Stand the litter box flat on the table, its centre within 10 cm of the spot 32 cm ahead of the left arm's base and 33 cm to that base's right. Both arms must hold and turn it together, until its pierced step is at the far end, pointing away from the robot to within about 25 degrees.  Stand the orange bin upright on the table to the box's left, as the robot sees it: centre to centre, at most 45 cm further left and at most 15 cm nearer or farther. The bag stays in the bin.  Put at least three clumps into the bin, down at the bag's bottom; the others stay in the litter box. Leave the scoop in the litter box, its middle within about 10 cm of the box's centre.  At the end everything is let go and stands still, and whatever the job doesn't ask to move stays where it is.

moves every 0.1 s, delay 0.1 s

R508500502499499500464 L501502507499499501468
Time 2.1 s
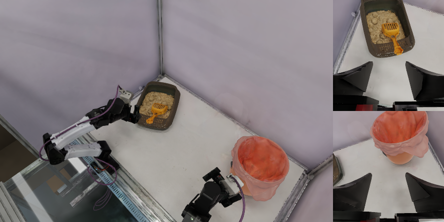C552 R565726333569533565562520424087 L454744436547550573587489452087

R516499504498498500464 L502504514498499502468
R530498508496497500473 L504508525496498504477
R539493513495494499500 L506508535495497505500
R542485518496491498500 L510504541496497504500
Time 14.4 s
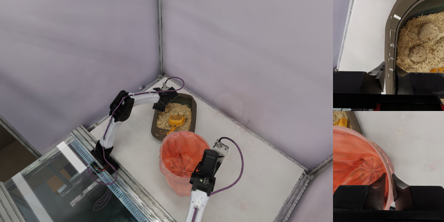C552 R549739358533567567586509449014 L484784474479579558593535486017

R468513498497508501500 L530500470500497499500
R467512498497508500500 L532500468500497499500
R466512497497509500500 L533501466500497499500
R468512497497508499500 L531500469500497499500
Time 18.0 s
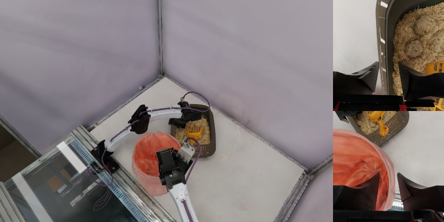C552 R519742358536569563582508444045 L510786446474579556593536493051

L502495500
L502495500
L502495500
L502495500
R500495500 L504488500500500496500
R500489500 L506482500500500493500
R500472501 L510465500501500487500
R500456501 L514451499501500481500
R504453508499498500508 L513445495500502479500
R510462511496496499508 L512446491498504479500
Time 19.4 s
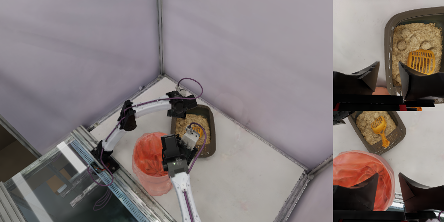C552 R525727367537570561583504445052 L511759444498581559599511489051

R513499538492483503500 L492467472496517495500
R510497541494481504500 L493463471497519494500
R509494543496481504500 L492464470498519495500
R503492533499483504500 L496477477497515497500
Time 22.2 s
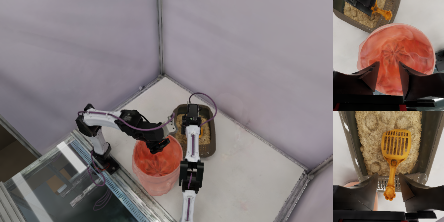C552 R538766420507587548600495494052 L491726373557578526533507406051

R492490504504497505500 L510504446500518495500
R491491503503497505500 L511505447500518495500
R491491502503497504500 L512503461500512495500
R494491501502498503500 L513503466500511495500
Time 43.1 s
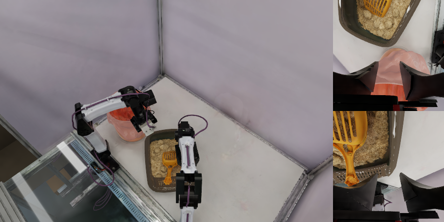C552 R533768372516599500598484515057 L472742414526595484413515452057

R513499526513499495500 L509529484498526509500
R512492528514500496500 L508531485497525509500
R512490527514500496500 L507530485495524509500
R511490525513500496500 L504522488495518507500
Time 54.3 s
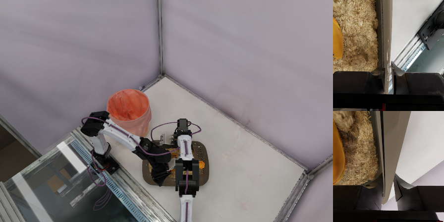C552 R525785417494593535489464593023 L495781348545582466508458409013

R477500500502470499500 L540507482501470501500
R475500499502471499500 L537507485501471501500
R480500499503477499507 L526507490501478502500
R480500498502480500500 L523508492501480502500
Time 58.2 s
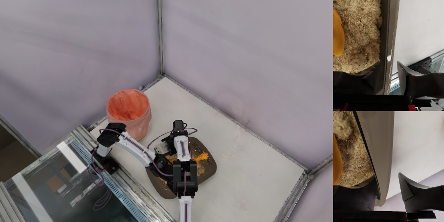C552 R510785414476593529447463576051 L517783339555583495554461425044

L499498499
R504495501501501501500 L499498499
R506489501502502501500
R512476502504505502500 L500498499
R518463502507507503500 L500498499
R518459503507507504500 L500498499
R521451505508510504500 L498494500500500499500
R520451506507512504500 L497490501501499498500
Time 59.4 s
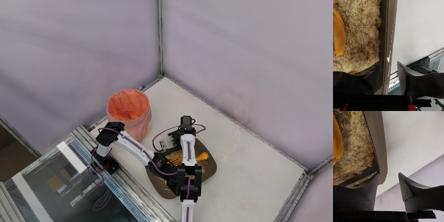C552 R520769415480590538458457580051 L517780339557582496553459426044

R545435513508531499500 L478457520511495498500
R546451499503532501500 L476472526513497507509
R546468488500531502500 L476485532514499514509
R537489484496526503500 L481491527512500514507
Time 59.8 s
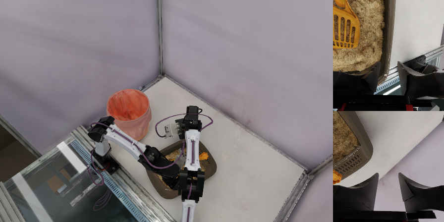C552 R532747420491585551477448582051 L512768344559581502554463424049

R535499476495524503500 L481495528512501515500
R534496472497522503500 L480499530511502516500
R535494468498522503500 L480499529511503518500
R538492463499523503500 L481503527510503518500
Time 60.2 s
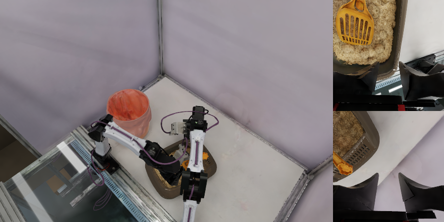C552 R544749413500589546496454589051 L507765352549587510557477421053

R538489462500524502500 L481509525510503519500
R536491462500523502500 L479516523510504519500
R525493473501518502500 L483515517508503516500
R526495474501518502500 L486520514506503513500
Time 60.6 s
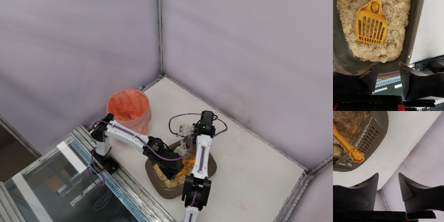C552 R554747403506590544511456589051 L504766358539591515557489419053

R527496472501519502500 L489524511505502511500
R532497467500521502500 L490531511504502510500
R527495474501518501500 L490530510504501510500
R527493474502518501500 L492530507504501509500
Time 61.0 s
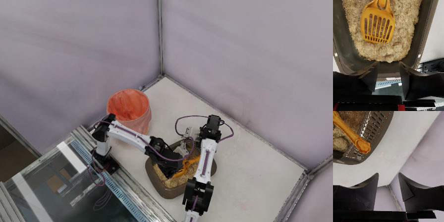C552 R562747395511591541524458587051 L501769361533593517556495417053

R527495472502518501500 L497524504503501506500
R532497466501521501500 L497523503502501505500
R526496474502517501500 L497520504502500505500
R527495473502518500500 L497516503502500505500
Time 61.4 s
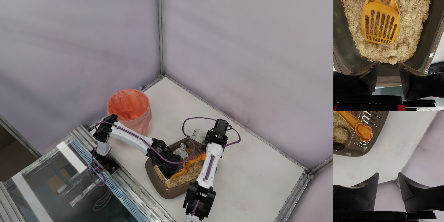C552 R572747385516591538538459583051 L499774362530594518555499417053

R526497472502518500500 L499513503502500504500
R531498466502521500500 L498512502502500504500
R525496474503517500500 L498511502502500504500
R527495474504518499500 L497511502502500504500
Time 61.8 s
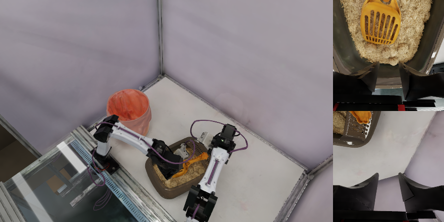C552 R579747376521592534550460577051 L500775362529594518555499416053

R527495474504518499500 L497510502502500504500
R531496470504520499500 L497506502
R527496477504517499500 L498502502
R525495479505516498500 L498500502
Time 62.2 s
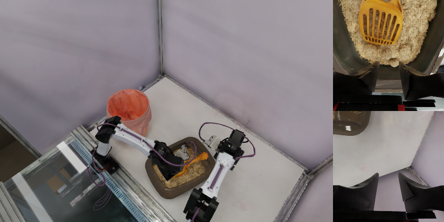C552 R587747367525592531560460569051 L500778362527594519555501416053

R521496484505514498500 L498499502
R520496484505514498500 L498499502
R520495486505513498500 L498499501
R519495487505512498500 L498499501
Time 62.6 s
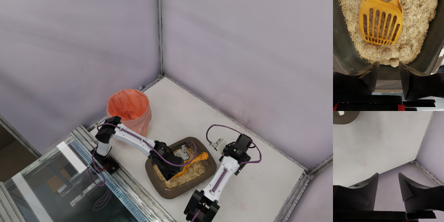C552 R592747362528591530566459563051 L499778362526594519555502416053

R516495490505511498500
R512495494504509498500
R511495496504508497500
R511495496504508497500
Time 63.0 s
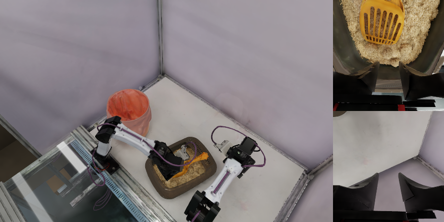C552 R594747359529591529569459559051 L499778363526595520555502416053

R512495494504508497500
R513495493505509498500
R512495493505509498500
R509495496504507497500
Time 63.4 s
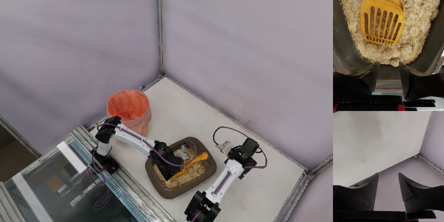C552 R597747357530591528571459557051 L499778363526595520555503416053

R507495499504506497500
R506495501504505497500
R506495502504505498500
R506495501504505498500
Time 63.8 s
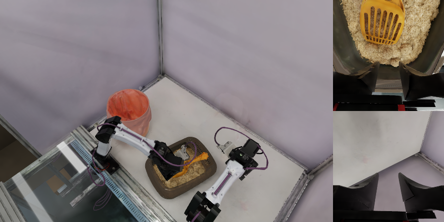C552 R597747356531591528572458556051 L499778363526595520555503416053

R505496501504505498500
R505496501503505498500
R504497500502503498500
R503498500
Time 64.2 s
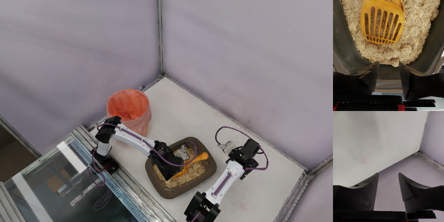C552 R598746356533590529573456553051 L499778363526595520555503416053

hold
hold
hold
hold
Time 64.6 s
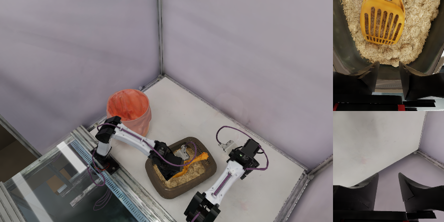C552 R598746357534589530573455551051 L499778363526595520555503416053

L501509500
L501518500
L501533500
L501545500
L503541499
L506534498
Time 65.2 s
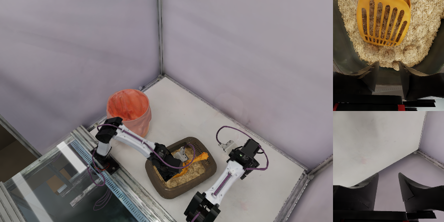C552 R598746356534589530573455551051 L497787364524595521555504416053

L508525497
L508517497499500497494
L505513498499499498494
L503511499500500500487
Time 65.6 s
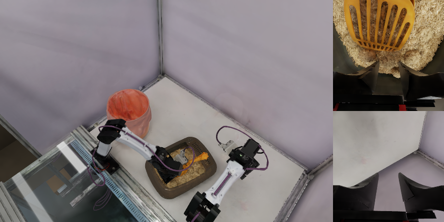C552 R598746356534589530573455551051 L498790363526594520555502416050

L501511500500500500487
L501510500500500501487
L501510500500500501487
L500509500500500501487
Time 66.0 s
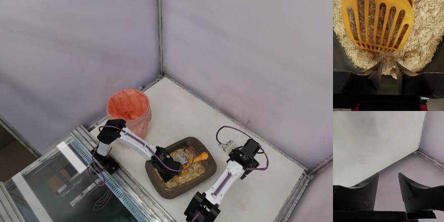C552 R598746356534589530573455551051 L499792363527594520555502416031

L500507500500500501487
L499505500500500501487
L499505500500500501494
L499505500500500501494
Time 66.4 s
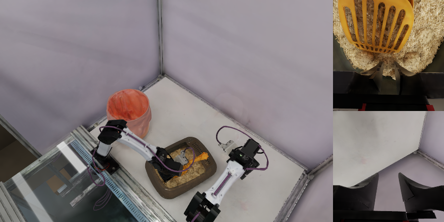C552 R598746357534589530573455551051 L499792363527594520555502416029

L499497500500500501494
L499489500500500501504
L499471500
L499454500
L500448500
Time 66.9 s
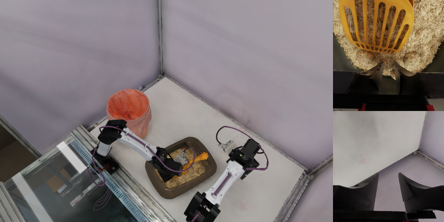C552 R598746356534589530573455552051 L499791363526595520555503416029

L500448500
L496460501
L493469502
L495473502
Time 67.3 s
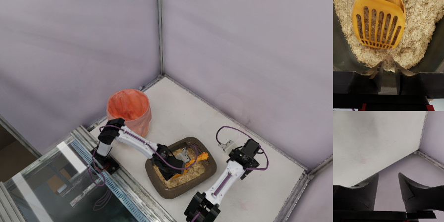C552 R598746356534589530573455552051 L500784363524595520555504416029

L498473501499500497500
L501473500498500496500
L502474499498499496500
L502479499498500496500
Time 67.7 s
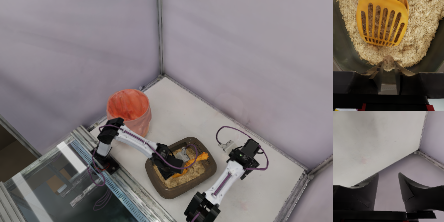C552 R598746356534589530573455552051 L499780363524595521555504417029

L500489499
L498500500
L498506500
L498507500
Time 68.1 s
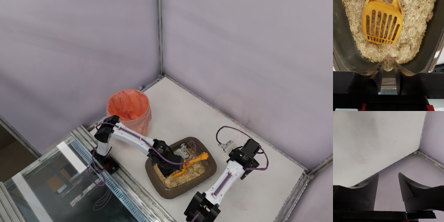C552 R598746356534589530573455552051 L499775363528594519555501416029

L499507500
L499507500
L499507500
L499507500
L499507500
L499507499
L499506499
L500504499
L501502499
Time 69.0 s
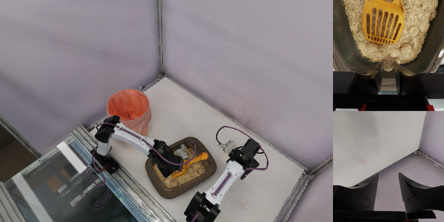C552 R598746356534589530573455552051 L499777363526595520555502417029

L502500499
L502499499
hold
hold
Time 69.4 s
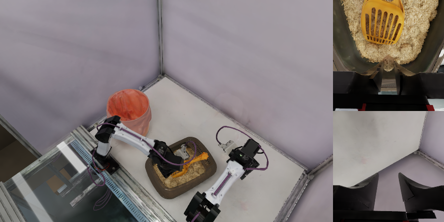C552 R598746356534589530573455552051 L499777363526595519555502416029

hold
L500492501
L499484502
L495465507501499499500
L493446512
L485434525502498497500
L476429537502497496500
L464431550503497495500
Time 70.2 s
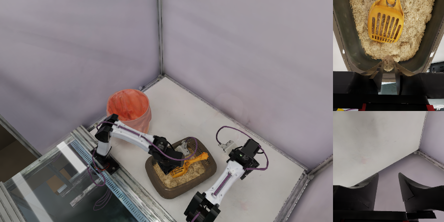C552 R598746356534589530573455552051 L499768366526595520556502417029

L470446540503498496500
L469452541504498496500
L466457543505499497500
L462455552506498497500
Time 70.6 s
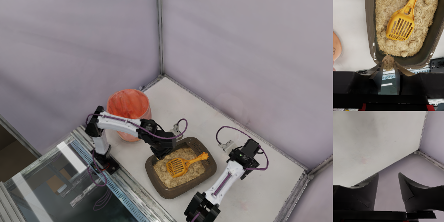C552 R598746356534589530573455552051 L490752379530593522559500419029

L458448559506497495500
L456446558506498495500
L456447556506499496500
L458448554506500496500
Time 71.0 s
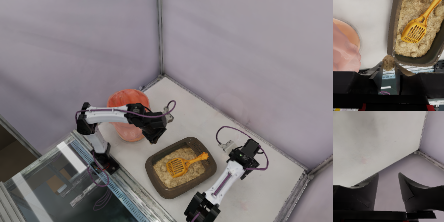C552 R598746356534589530573455552051 L480739397533590528564500423029

L460457546505500497500
L461465538504500498500
L463472531503500498500
L463480529501498498500
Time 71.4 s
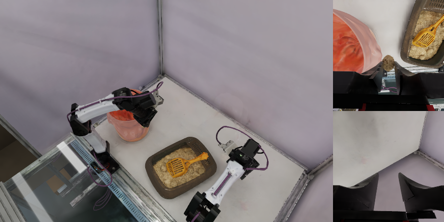C552 R598746356534589530573455552051 L472730411533588533568502426029

L463485530501496498500
L461489529501495498500
L471492518501497498500
L471500515500497500500
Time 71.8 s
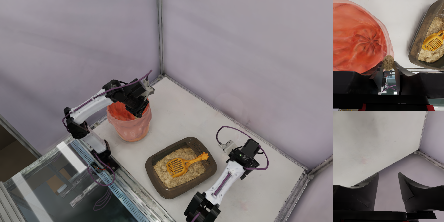C552 R598746356534589530573455552051 L461727423531588537574502433029

L471506516498497501500
L467509521497495501500
L468516520496495501500
L473523513495497502500
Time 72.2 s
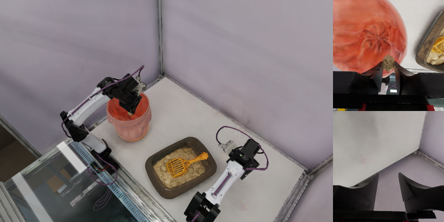C552 R598746356534589530573455552051 L451729430525590537580503440029

L478528508494499502500
L483532507494500502500
L487534507495500502500
L488536506495500501500
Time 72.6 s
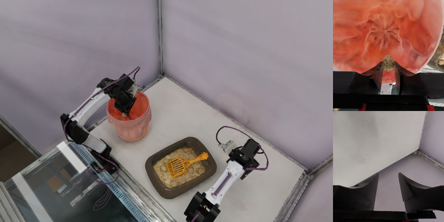C552 R598746356534589530573455552051 L442740433516594529583503444029

L494523505
L498524505500501498500
L502527505501501498500
L502537504500501499500
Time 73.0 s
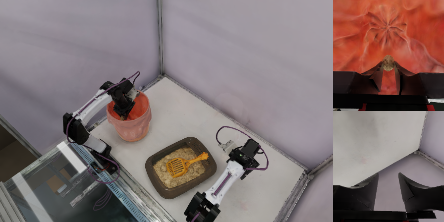C552 R598746356534589530573455552051 L439752434512597523583503444029

L502528505
L505527507502500497500
L507530508503500496500
L507539507502500497500
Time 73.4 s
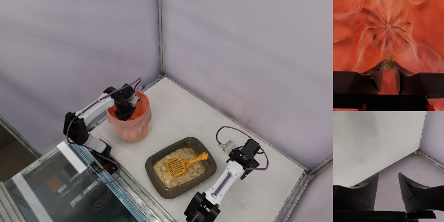C552 R598746356534589530573455552051 L438762434510598520583503444029

L506530506502500497500
L508525508503500496500
L509522510504500496500
L508525508503500496500
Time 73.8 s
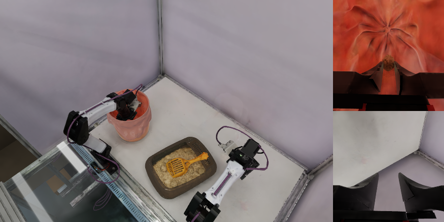C552 R598746356534589530573455552051 L438774434510598520583503444029

L506523506502500497500
L507518506502500497500
L507513506502500497500
L506507506502500497500
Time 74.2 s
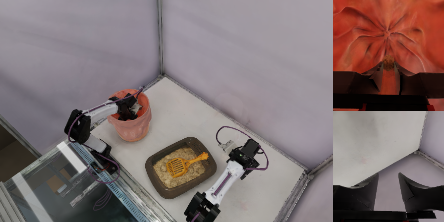C552 R598746356534589530573455552051 L438780434510598520583503444029

L505506504502500497500
L504506503
L503508502
L503509501
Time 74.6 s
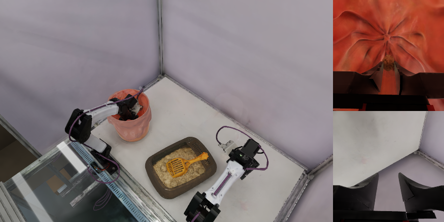C552 R598746356534589530573455552051 L439783435510597521583503444029

L503509502
L503506502500500498514
L503503502500500498514
L503500502500500498512
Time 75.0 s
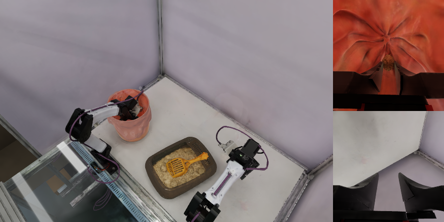C552 R598746356534589530573455552051 L439785435510597521583503444036

L503499501
L503499500
L503499500
L503499501
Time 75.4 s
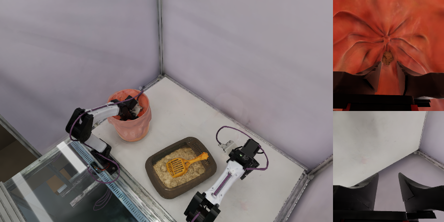C552 R598746356534589530573455552051 L439785436511597521583503444042

L502499501
hold
hold
hold
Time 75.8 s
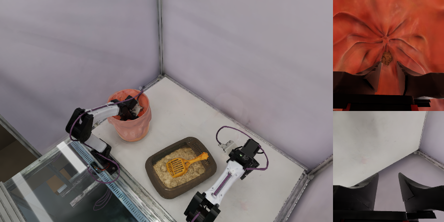C552 R598746356534589530573455552051 L440785436512597521583502444042

L500492500
L500485500
L499466499
L499448498
L498430497502500499500
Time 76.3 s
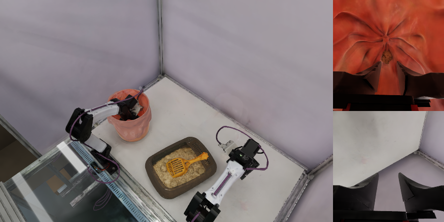C552 R598746356534589530573455552051 L440782436512597520583502444042

L495423493502500499500
L492421487502501499500
L492422483501501500500
L499424480503502498500
